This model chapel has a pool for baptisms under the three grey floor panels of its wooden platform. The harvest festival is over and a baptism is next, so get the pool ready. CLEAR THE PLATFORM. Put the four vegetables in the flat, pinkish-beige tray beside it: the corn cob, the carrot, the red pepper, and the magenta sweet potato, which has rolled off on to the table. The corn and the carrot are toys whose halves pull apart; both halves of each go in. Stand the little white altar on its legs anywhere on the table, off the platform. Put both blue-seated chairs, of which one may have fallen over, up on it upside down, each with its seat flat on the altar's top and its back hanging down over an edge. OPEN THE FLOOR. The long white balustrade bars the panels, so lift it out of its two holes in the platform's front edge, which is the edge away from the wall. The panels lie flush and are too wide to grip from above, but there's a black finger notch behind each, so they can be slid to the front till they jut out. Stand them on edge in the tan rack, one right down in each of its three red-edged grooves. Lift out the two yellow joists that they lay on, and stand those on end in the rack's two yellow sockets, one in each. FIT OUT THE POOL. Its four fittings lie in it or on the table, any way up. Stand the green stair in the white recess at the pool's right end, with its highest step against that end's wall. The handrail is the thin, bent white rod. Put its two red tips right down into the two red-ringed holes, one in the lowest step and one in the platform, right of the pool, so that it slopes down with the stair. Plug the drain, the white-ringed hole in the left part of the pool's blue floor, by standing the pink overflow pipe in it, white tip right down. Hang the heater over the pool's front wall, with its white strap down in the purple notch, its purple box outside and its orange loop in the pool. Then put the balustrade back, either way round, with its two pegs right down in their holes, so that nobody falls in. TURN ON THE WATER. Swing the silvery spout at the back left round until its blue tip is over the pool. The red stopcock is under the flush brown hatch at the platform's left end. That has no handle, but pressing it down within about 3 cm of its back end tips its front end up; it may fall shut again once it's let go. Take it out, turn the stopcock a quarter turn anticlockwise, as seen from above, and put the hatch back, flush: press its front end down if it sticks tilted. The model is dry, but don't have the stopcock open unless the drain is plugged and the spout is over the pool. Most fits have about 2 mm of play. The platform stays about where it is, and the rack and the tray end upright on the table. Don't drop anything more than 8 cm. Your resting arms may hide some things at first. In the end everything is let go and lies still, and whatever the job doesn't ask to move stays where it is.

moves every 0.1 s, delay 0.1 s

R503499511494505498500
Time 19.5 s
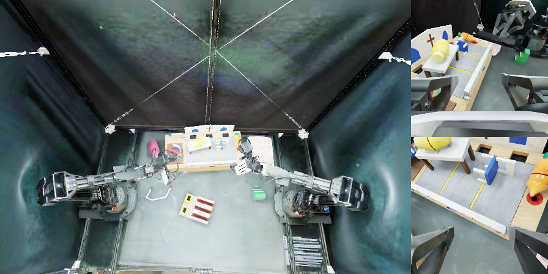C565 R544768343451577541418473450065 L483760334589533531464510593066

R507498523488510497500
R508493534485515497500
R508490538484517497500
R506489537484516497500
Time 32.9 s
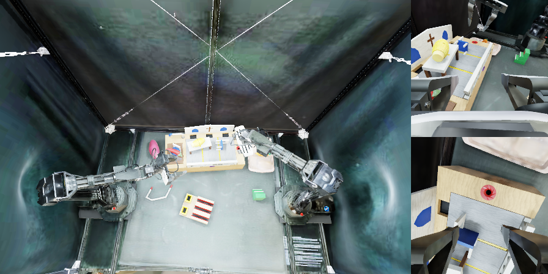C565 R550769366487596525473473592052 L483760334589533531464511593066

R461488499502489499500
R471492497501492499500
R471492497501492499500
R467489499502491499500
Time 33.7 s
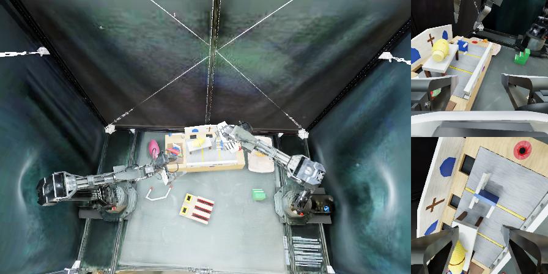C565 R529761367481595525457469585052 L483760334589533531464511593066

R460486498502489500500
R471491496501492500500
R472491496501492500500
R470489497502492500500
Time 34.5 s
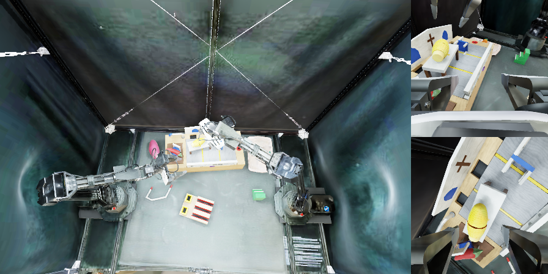C565 R509755368477594525445466576052 L483760334589533531464511593066

R490505498501496499500
R491508498501497499500
R491506497501497500500
R491505497501497500500
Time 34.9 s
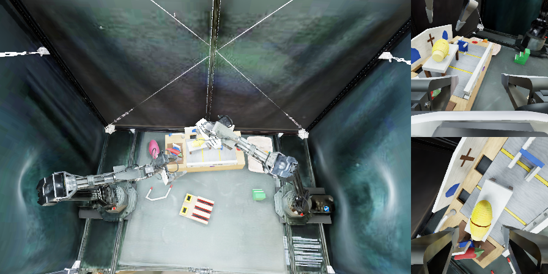C565 R506757369476594524443466575052 L483760334589533531464511593066

R491505497501497500500
R492504498501497500500
R493504498501497500500
R495501497
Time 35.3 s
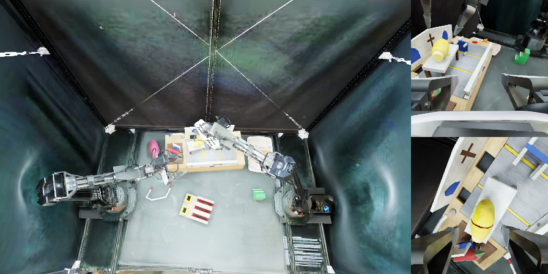C565 R504759369476594524442466574052 L483760334589533531464511593066

R496499496
R496498496
R496498496
R497497495
R497497495
R498497496
R498497496
R498497496
R498497496
R497497495
R498497496
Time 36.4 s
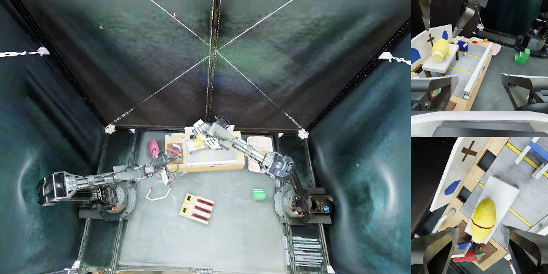C565 R503760369476594524441466574052 L483760334589533531464511593066

R499497498
R500497500
R500497500
R500498500
R500497500
R500498500
R500498500
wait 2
R498509500500498500500
R497519502500496500500
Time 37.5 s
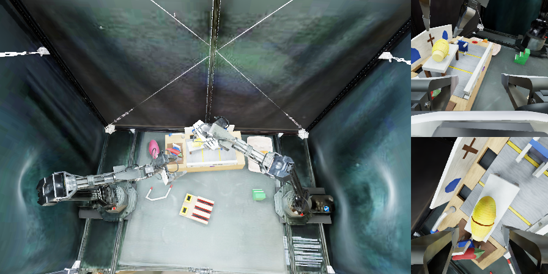C565 R503760369476594524440466573052 L483761334589533531464511593066

R496529503500495500500
R497533504499495500500
R499524503499497499500
R502516503
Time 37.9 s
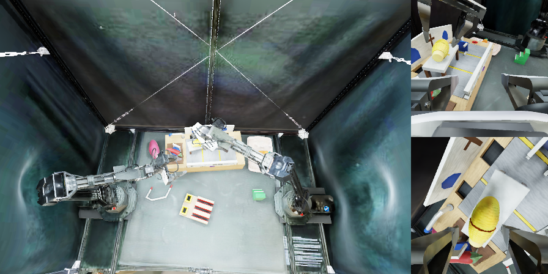C565 R500766369472593524436464568052 L483761334589533531464511593066

R504511503499501498460
R504511503499501499460
R504510503499501499461
R505510502498501498470
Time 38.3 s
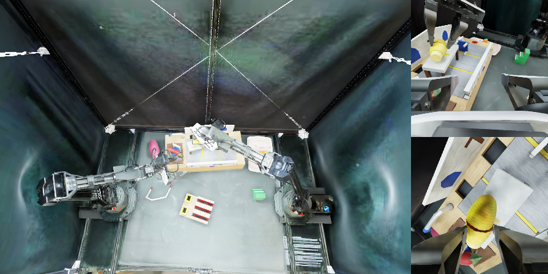C565 R499767369472593524436463567031 L483761334589533531464511593066

R506510503498501498470
R505510503498501498471
R505491502
R505472502
R519473505499505498478
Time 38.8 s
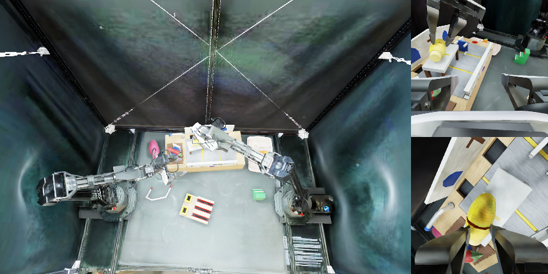C565 R500764369472593523436464567013 L483761334589533531464511593066

R532481508499509499500
R533488510500509500500
R538494511500510501500
R541503509500511501500
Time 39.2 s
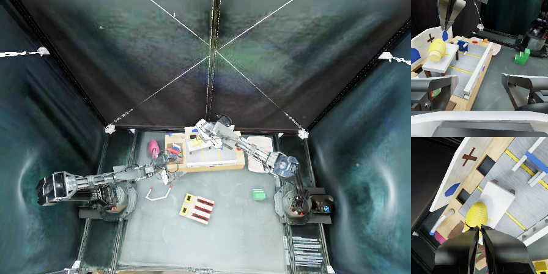C565 R508759370476594524439466572000 L483761334589533531464511593066

R546506509500513500500
R534505508500510500500
R535506508500509500500
R539509507499510500500
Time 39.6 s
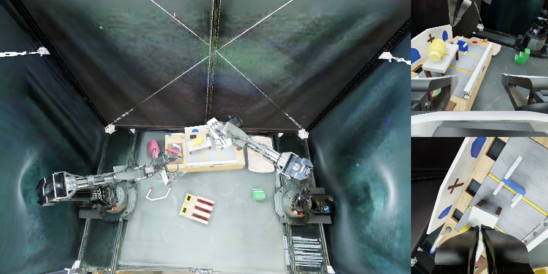C565 R519760372478594527448465578000 L483761334589533531464511593066

R546509509500512500500
R535507507500510500500
R535508507500510500500
R539511506499511500500
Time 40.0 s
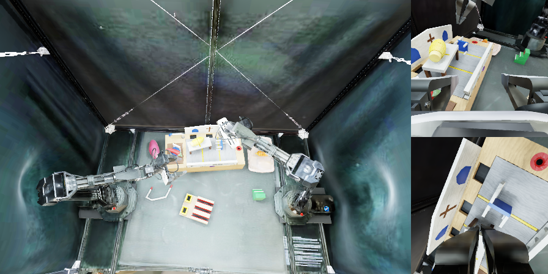C565 R531762374481593530457465583000 L483761334589533531464511593066

R545511508499512500500
R535509507499510499500
R536511506499510499500
R539513505499510499500
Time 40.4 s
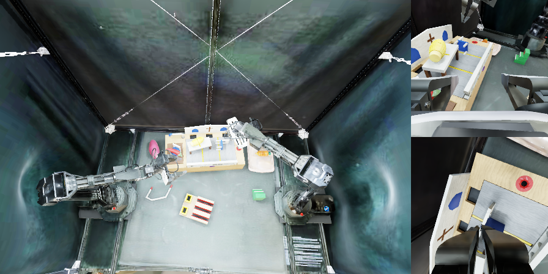C565 R543763376484593532466465587000 L483761334589533531464511593066

R546513507499512500500
R536510506499510500500
R535512505499510499500
R539514504499510499500
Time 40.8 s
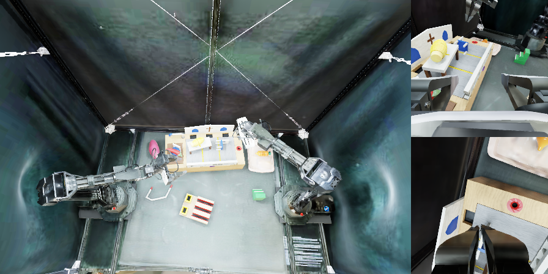C565 R554765377487593533476464590000 L483761334589533531464511593066

R546515506499512499500
R536512505499510499500
R535514504499510499500
R537516503498510499500
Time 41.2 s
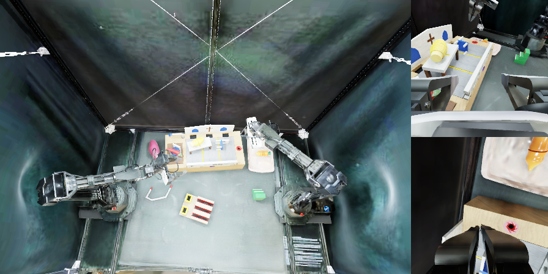C565 R566768379491593535485464592000 L483761334589533531464511593066

R545517506498512499500
R536514505498510499500
R533519505498509500500
R533525506498509500500
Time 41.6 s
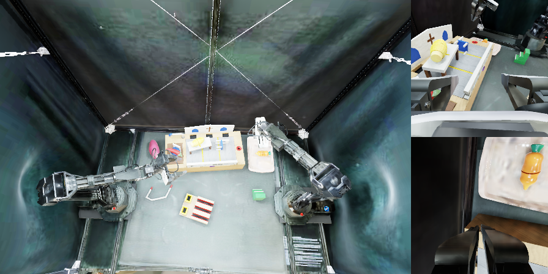C565 R577771381494593536495464593000 L483761334589533531464511593066

R539529508499511500500
R530524505498509499500
R520529506498506499500
R513538509498504499500
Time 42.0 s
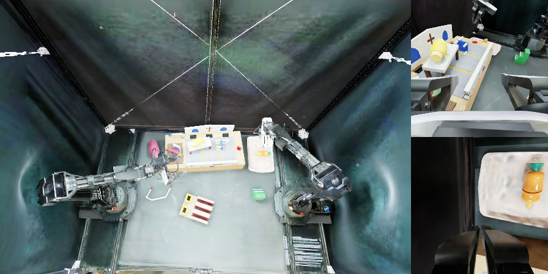C565 R586776384497593537503463593000 L483761334589533531464511593066

R513548511497504499500
R512539507497503499500
R510538504497503499500
R507538502497502499500
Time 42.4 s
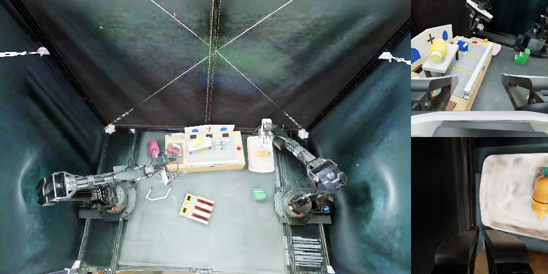C565 R588786388497593538505463593000 L483761334589533531464511593066

R507539501497502499500
R507535501497502498500
R508527498496502498500
R507524496496502499500
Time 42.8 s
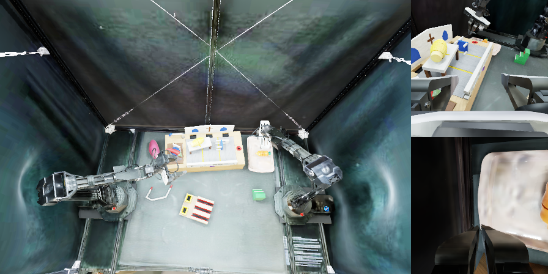C565 R588794391498593538505462592000 L483761334589533531464511593066

R508523495497502499500
R508524494497502499500
R508523494497502499500
R507522494496502499500
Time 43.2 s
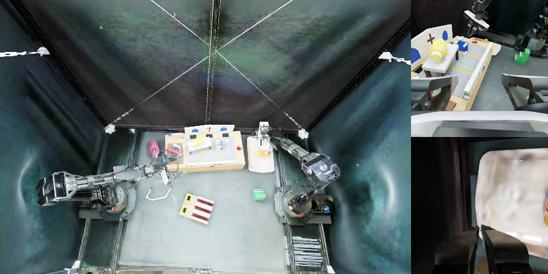C565 R588798391497592538505462592000 L483761334589533531464511593066

R508522494496502499500
R508521494496503499500
R508519494497503499500
R508516493497502498500
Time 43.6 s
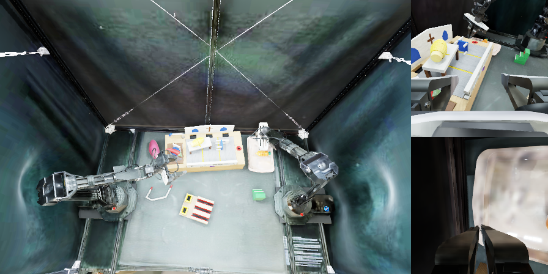C565 R588801391497593538505462593000 L483761334589533531464511593066

R508514493497502498500
R507513494497502499500
R507513493496502499500
R507513492496501499500
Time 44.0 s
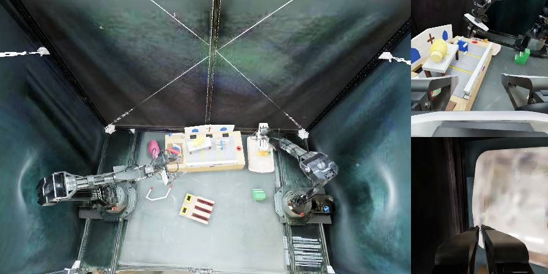C565 R589801391498592538506462592000 L483761334589533531464511593066

R507513493496501499500
R507512493496501499500
R507512493496502499500
R508512493497502498500
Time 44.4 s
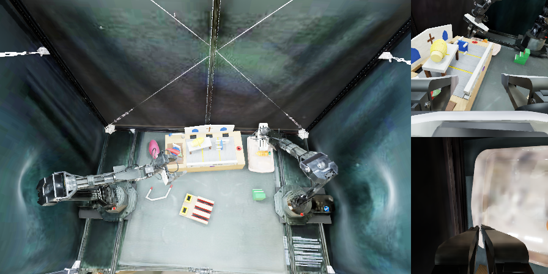C565 R588801391497593538505462593000 L483761334589533531464511593066

R508512494497502499500
R507512494497502499500
R507512493496502499500
R507512493496502499500
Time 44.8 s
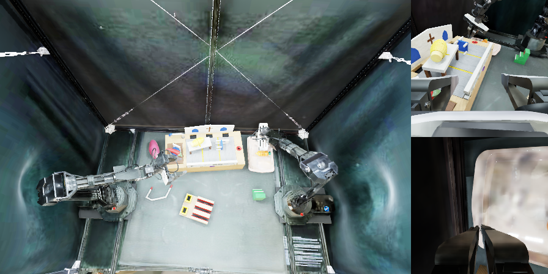C565 R589801391497592538505462592000 L483761334589533531464511593066

R507488491496502499500
R507464491497502499500
R495452481498499500500
R484455470499496501500
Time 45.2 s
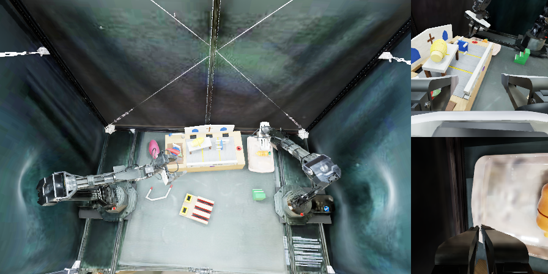C565 R590794389499593536505464593000 L483761334589533531464511593066

R470467472499492501500
R464477480498490501500
R463484487498490501500
R474489492499493501500
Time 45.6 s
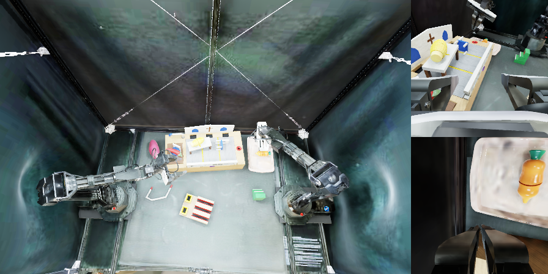C565 R580782381494593535497465594000 L483761334589533531464511593066

R473491493499493501517
R469489493498492501517
R463488492498490501514
R471495493497492500500
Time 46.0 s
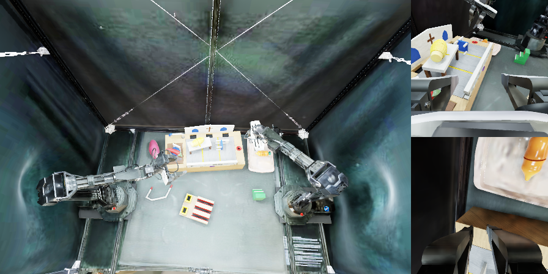C565 R569776379489593534488464593016 L483761334589533531464511593066

R471496494497493500508
R469494495498492500508
R463492493498490501505
R471496494498492500500
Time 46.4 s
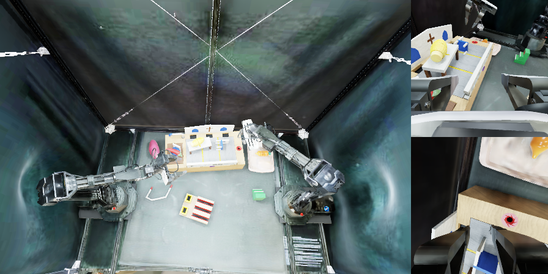C565 R558771377484593532479465591024 L483761334589533531464511593066

R471496494498493500508
R468494495497492500508
R462491493497490500500
R471496494498492500500
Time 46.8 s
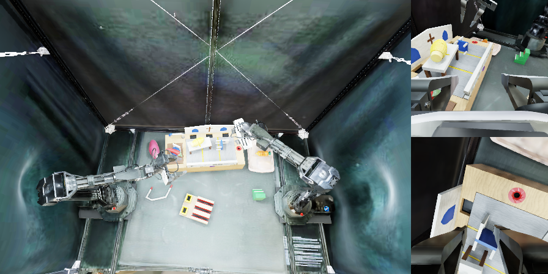C565 R547766376479593530469465589032 L483761334589533531464511593066

R471495494498492500507
R467493495498492501507
R462492494498490501505
R470495494498492500500
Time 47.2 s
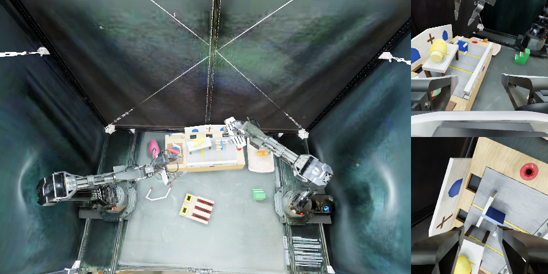C565 R536762374475593526460465585038 L483761334589533531464511593066

R470495494498492500508
R468493495498492500508
R462491494498490501505
R470494494498492501500
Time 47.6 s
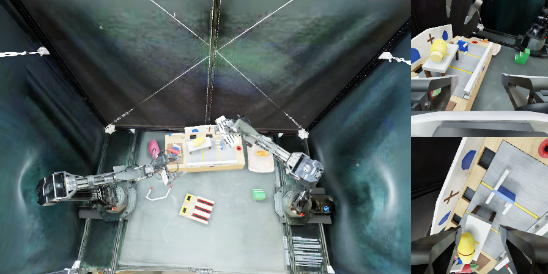C565 R524757372471593523452465580046 L483761334589533531464511593066

R471494494498493500507
R470493495498492500507
R469493494498492500500
R472495494498493501500
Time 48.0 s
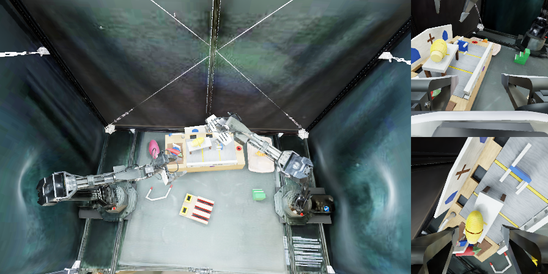C565 R514753370468593519444465575052 L483761334589533531464511593066

R480498496499495500500
R486506498499497500500
R488511499499498500500
R490513500499498500500
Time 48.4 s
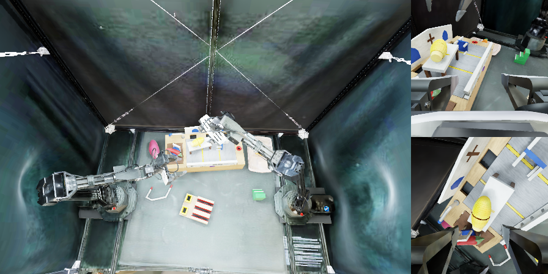C565 R507752369466593516440465572053 L483761334589533531464511593066

R491511500
R491511500499498500500
R491511500
R492510500
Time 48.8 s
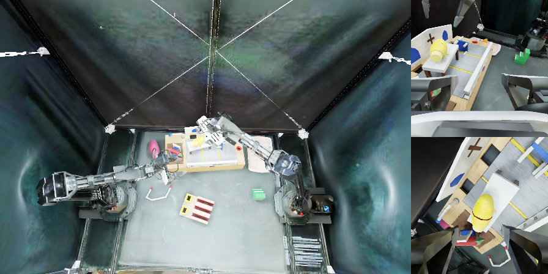C565 R504755369466593516439466571053 L483761334589533531464511593066

R493510499499499500500
R494507499
R496506500
R498505500
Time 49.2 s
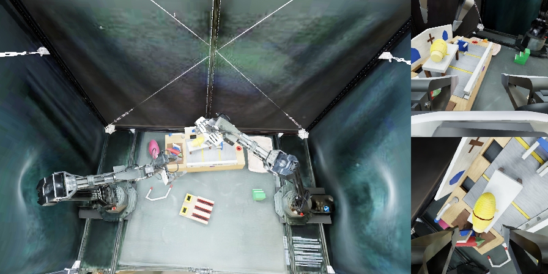C565 R503756369466593515438466571053 L483761334589533531464511593066

R498504500
R498504500
R498504500
R499505500
R499505500
R499503500
R499503500
R500503500
R500503500
R500503500
R500503500
R500503500
R500503500
R500503500
R500502500
R498512501
R496521501
R496526501499501500500
R498521499
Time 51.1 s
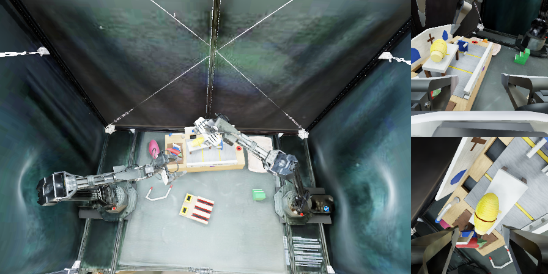C565 R501759370464592516438464570053 L483761334589533531464511593066

R499519499
R499519499
R499520499498502498500
R499519499498502498500
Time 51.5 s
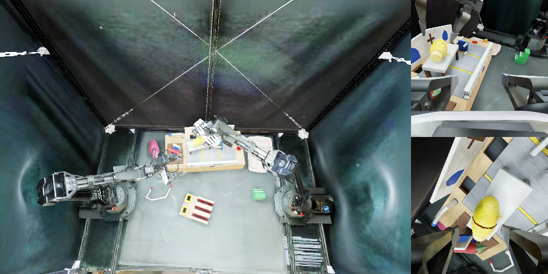C565 R500763370464592516439464570053 L483761334589533531464511593066

R500517499
R500517499
R501517500
R501514499
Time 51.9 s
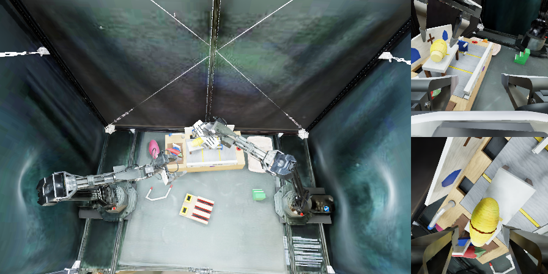C565 R499766370464592516439464571053 L483761334589533531464511593066

R501512499
R502510499
R502509499
R503508499
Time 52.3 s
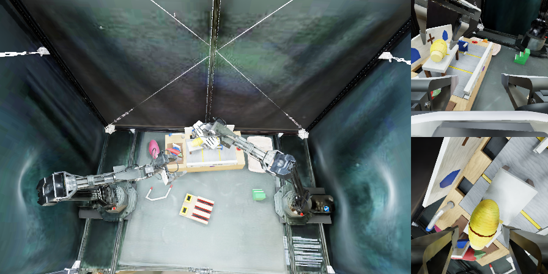C565 R499768370465592516439465571053 L483761334589533531464511593066

R503509499
R502508498
R502507499
R502507499
R502507499
R502507499
R502507499
R502507499
R502505500
R501504499
R501503499
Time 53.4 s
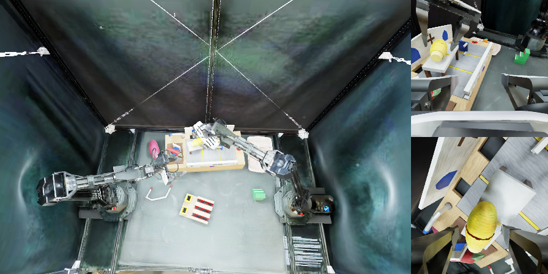C565 R500769370465593515439466571053 L483761334589533531464511593066

R501503499
R500502499
R500502499
R501502500
R501502500
R501502500
R500502500
R500502499
R500502499
R501502500
hold
R500502499
R500501500
hold
R501501500500501500460
R500501500500501500460
R500501500500501500460
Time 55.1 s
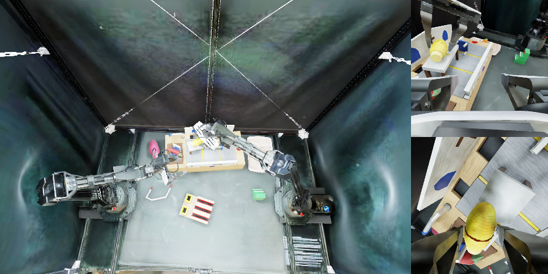C565 R500769370466593515439466572039 L483761334589533531464511593066

R501501500500500500464
R501501500500500500465
R501500500500500500465
R501481499
R501462499
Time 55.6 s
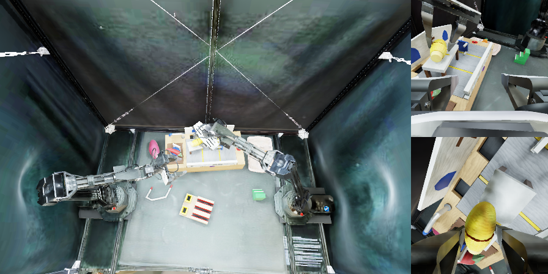C565 R500769370466593515440466572037 L483761334589533531464511593066

R514461502500504501490
R528472505501507501490
R530479507501508501490
R536485510502509502490
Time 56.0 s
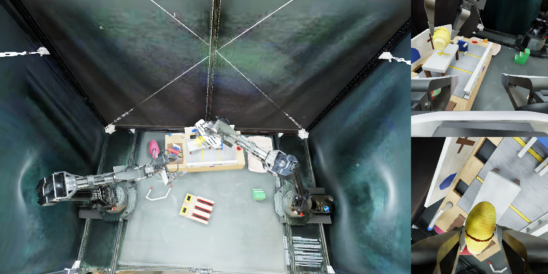C565 R504762369468593515441468574037 L483761334589533531464511593066

R541494510501510502490
R544498511501511502490
R534497509501508501490
R533498508501508501490
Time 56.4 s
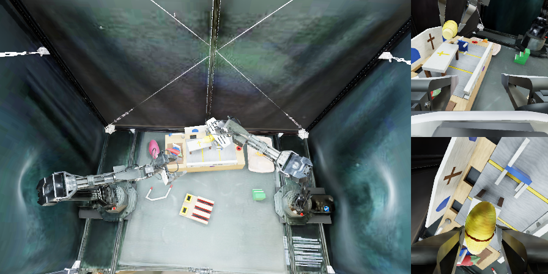C565 R516762371469593519450467580036 L483761334589533531464511593066

R537501507501509501490
R543501509501511502490
R534499508501509502490
R534500508501509501490
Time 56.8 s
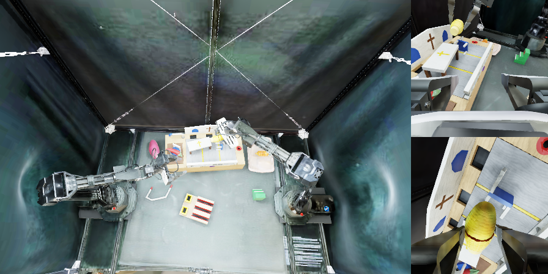C565 R528763373471593522458467585036 L483761334589533531464511593066

R537503507501509501490
R543504508501510501490
R534502508501509501490
R534503508501509500490
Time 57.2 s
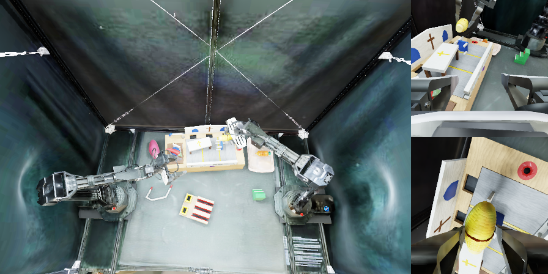C565 R540765375473593525467467588036 L483761334589533531464511593066

R537505507501509500490
R543506508500511500490
R534504508500509501490
R534504507501508501490
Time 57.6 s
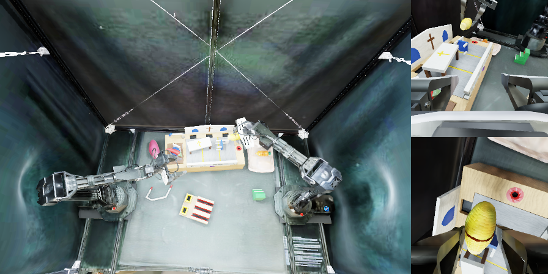C565 R551767376476593528476466591036 L483761334589533531464511593066

R537505506501509501490
R543508507500511500490
R533506506500508500490
R533507506500508500490
